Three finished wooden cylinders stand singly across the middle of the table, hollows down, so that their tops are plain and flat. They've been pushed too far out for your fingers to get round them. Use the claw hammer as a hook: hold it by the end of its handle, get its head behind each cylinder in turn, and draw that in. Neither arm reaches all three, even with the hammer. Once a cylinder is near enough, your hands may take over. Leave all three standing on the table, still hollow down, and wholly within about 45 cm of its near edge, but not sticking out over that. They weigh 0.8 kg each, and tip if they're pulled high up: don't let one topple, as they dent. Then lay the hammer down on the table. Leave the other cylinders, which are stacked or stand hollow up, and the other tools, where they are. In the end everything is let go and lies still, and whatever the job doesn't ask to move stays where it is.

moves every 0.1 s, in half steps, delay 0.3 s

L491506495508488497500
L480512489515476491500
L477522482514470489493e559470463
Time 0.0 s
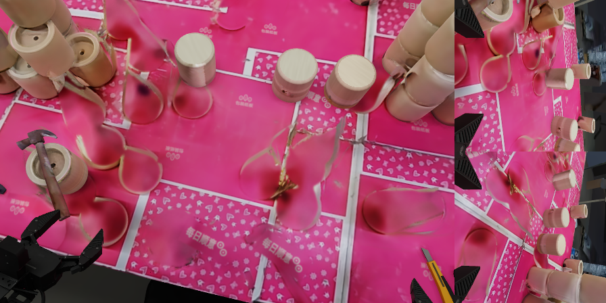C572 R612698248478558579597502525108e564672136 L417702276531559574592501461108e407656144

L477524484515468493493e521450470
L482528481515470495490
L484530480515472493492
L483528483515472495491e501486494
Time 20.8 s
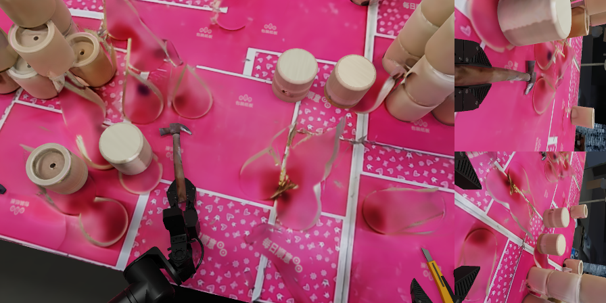C572 R612698248478558579597502525108e564672136 L465747307485548586599501517025e410692196

L511518492496502499522
L511514492496502499522
L509508494498504498519
L510504496498502498508
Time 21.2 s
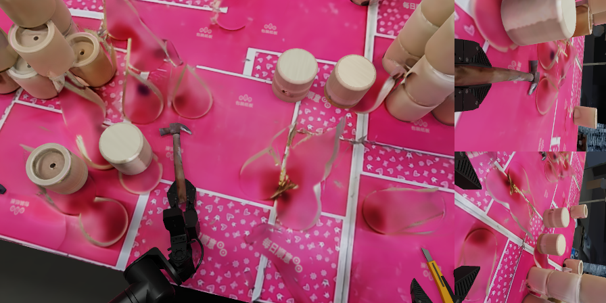C572 R612698248478558579597502525108e564672136 L465750306485549586599501517026e411692196

L510504496
L510502496
L508502499
L504500499
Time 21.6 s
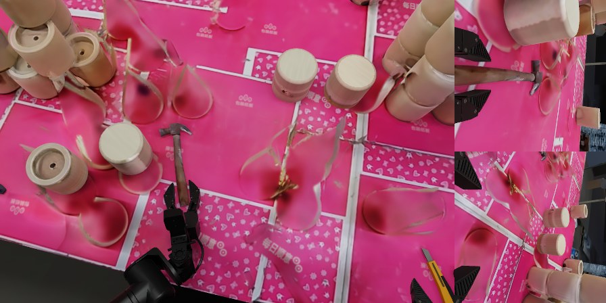C572 R612698248478558579597502525108e564672136 L465751306485550585599501517046e411692196

hold
hold
hold
hold
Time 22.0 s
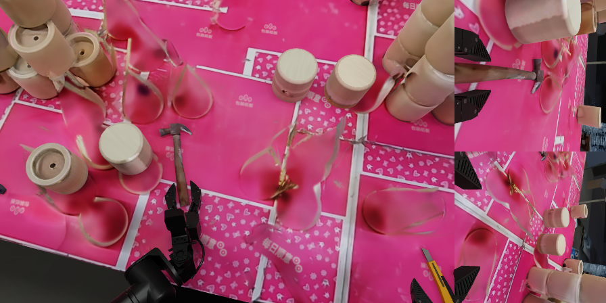C572 R612698248478558579597502525108e564672136 L466751305486551585599501516046e411692197

L495502529485500496511
L490504559470500493511
L486494549481500497508
L482492550481498497500
L484502558469500495500
L500500500500500500500
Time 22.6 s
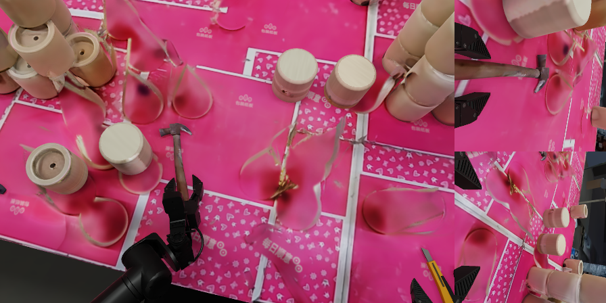C572 R612698248478558579597502525108e564672136 L466752311488561578599499515055e410692201

L500500500500500500500
L492484524
L496488511
L496500501
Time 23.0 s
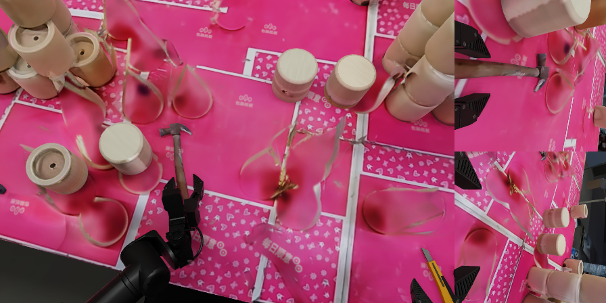C572 R612698248478558579597502525108e564672136 L467751312489563577599499515057e410692202

L496498503
L496498503
L487498529484498501500
L481496554469498499500
L483476556486498498500
L486484547487498498500
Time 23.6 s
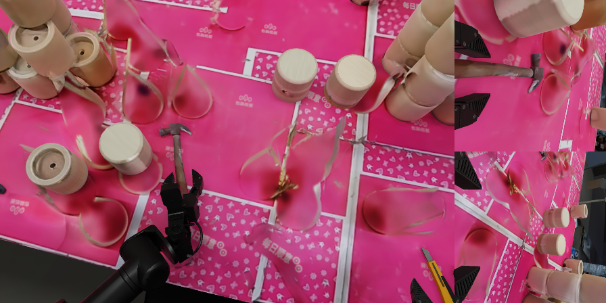C572 R612698248478558579597502525108e564672136 L466751313489565575599499516057e410692205

L488504537477500496500
L483490552481498497500
L487492531490498500500
L492498524492498499500
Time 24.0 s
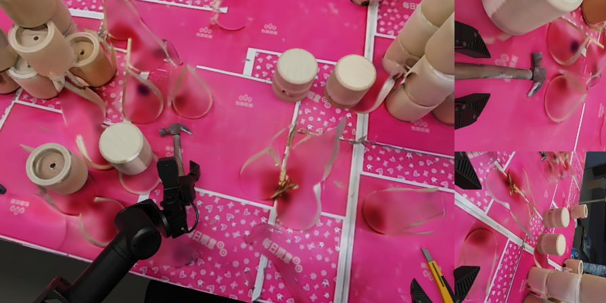C572 R612698248478558579597502525108e564672136 L464750322490577563599500516057e411692215

L493504519489498498500
L490498524491498497500
L491500520492498499500
L493502515492498499500
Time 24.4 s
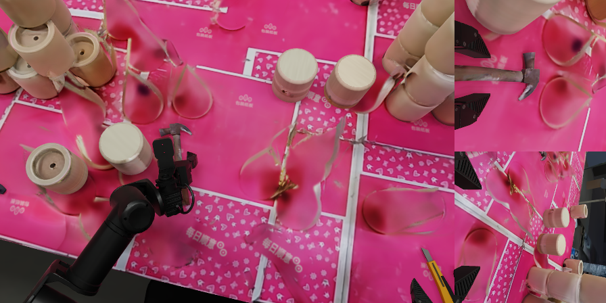C572 R612698248478558579597502525108e564672136 L462749328491583554599500517057e414691224

L496500513494500499500
L494500513494500499500
L496502513494498499500
L494500513494498499500
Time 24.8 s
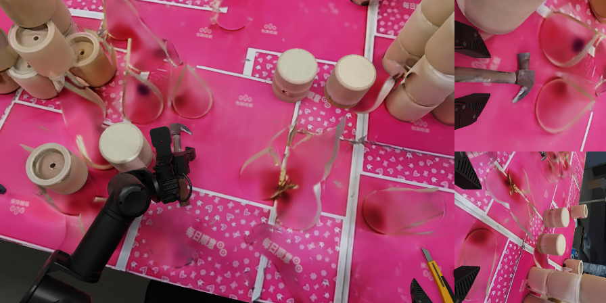C572 R612698248478558579597502525108e564672136 L461750331491586550599500517057e415690229

L497500507
L497500505
hold
hold
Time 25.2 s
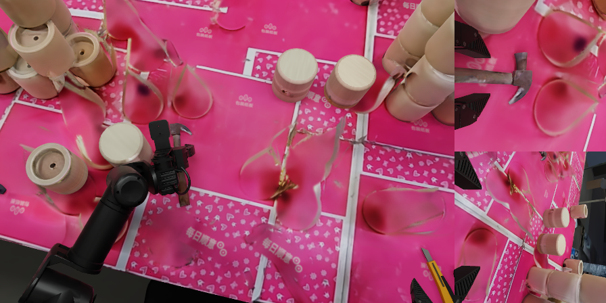C572 R612698248478558579597502525108e564672136 L460749333492588546599500517057e416689232

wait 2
L500506500500500500492
L500510500500502500492
L502512500500502500494
L498512500
L498508500
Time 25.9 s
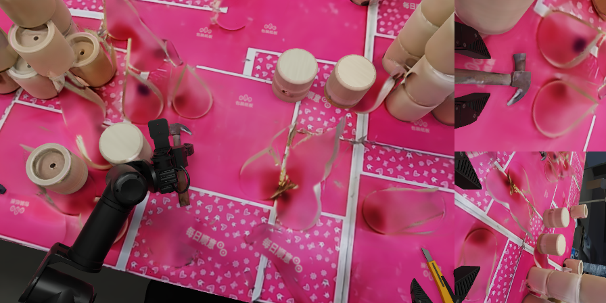C572 R612698248478558579597502525108e564672136 L460750333492588546599500517053e416689233

L498508500
L498510500
L498512498
L498510498
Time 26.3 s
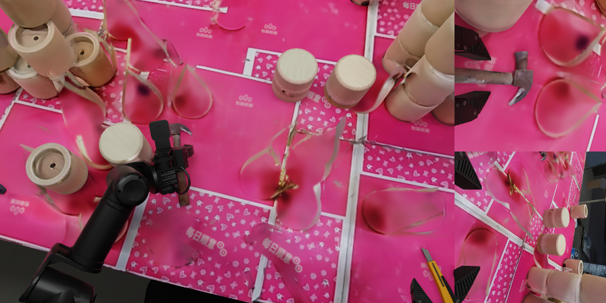C572 R612698248478558579597502525108e564672136 L460752333492588546599500517050e416689233

L498512498
L498514498
L500500500
L500500500500500500500
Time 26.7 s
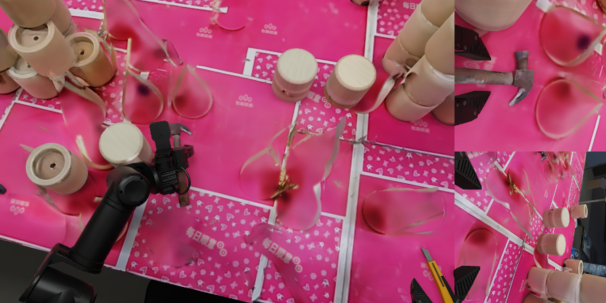C572 R612698248478558579597502525108e564672136 L460754334492588546599500517050e417689233

hold
hold
hold
hold
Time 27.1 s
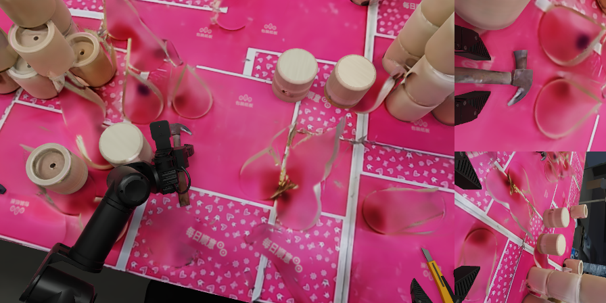C572 R612698248478558579597502525108e564672136 L460754334493588547599499517050e417689233

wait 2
L500498500500500500485
L500496498500500502485
L498496498500500502460
L500500498498500500462
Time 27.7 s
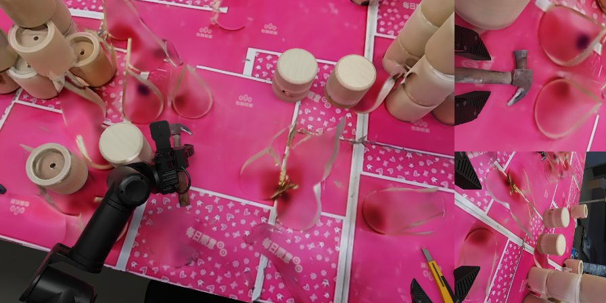C572 R612698248478558579597502525108e564672136 L460754334493588547599499517048e417689233

L500502498498500500473
L500502498500500500476
L500502498500500500476
L500502498500500500476
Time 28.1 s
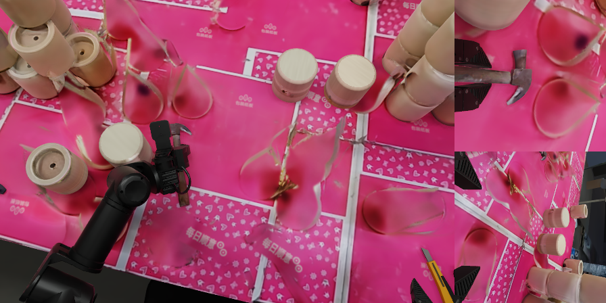C572 R612698248478558579597502525108e564672136 L460753334492588547599500517025e417689233

L502482500496498501490
L506462499494498499490
L521450506487492494490
L533444515481486493490
L540452518476484490490
L537460516476484490490
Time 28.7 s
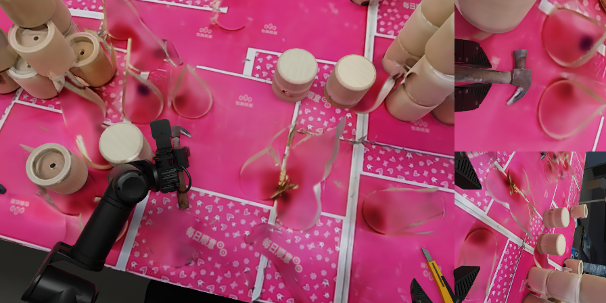C572 R612698248478558579597502525108e564672136 L461751332491591541598502518025e419688235

L535464514476482490490e504454570
L537466514476484490490e447422592
L523468514477486496490
L522470512477486496490
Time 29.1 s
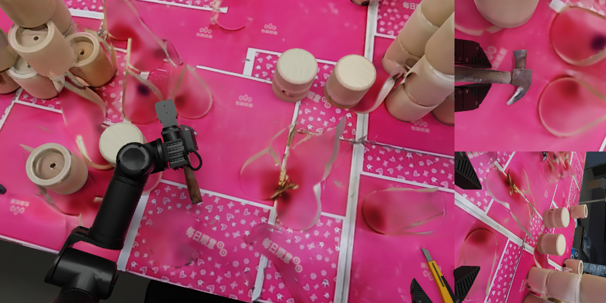C572 R612698248478558579597502525108e564672136 L469744332494598521596500529025e428684245

L532468511476486492490
L527468514478486492490
L513476516489492496490
L506486513
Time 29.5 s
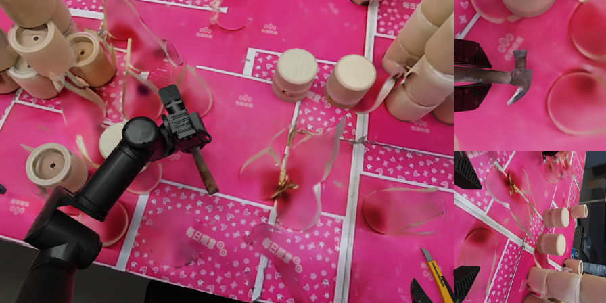C572 R612698248478558579597502525108e564672136 L476739331500600500592500540025e423671260

L505492505
L507490505
L507490505
L505490507
